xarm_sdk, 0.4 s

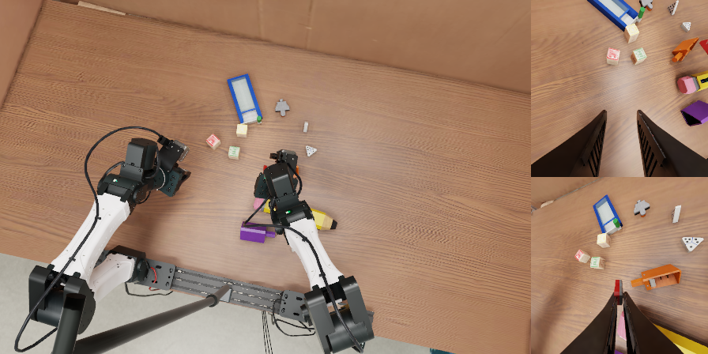R 319 -43 105, 55 39 -74, 14 -92 -37, 9. L 274 184 121, 44 -30 -85, -36 -92 14, 37. Camera 55 -100 1172, 23 5 -97, 21 -98 0
right.set_servo_cartesian([318.6, -43.1, 104.9, -153.3, -33.6, -6.9])
right.set_gripper_position(81)
left.set_servo_cartesian([274.4, 184.5, 121.1, 170.7, -30.9, -16.5])
left.set_gripper_position(321)

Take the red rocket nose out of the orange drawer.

right.set_servo_cartesian([314.7, 58.8, 102.3, -134.7, -4.8, -35.3])
right.set_gripper_position(38)
left.set_servo_cartesian([276.6, 235.0, 131.9, 174.9, -27.7, -6.7])
left.set_gripper_position(328)
